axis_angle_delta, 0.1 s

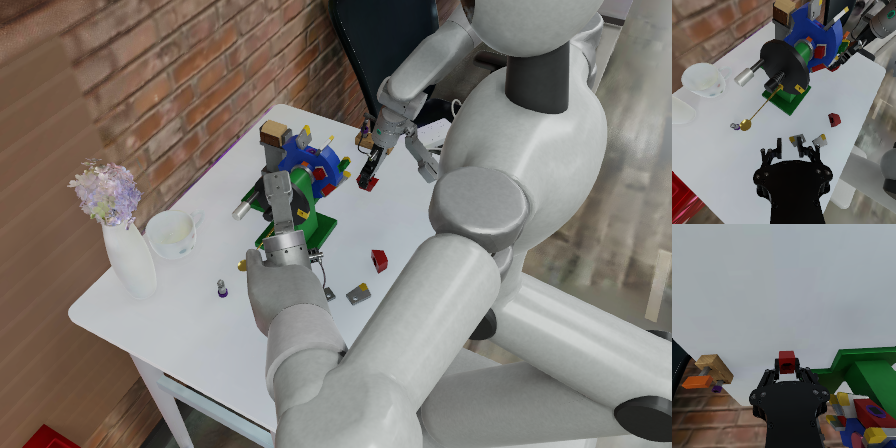R 337 -207 52, 25 -1 -97, 1 100 -1, 26. L 317 146 151, 35 -55 -75, -76 -64 11, 27. Camera -76 710 983, 32 -60 -73, -88 -47 0

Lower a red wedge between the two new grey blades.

right position: 0.2 0.1 0.8; rotation: 0.26 -0.96 0.05 0.5; gripper: 0.0
left gripper: 2.7
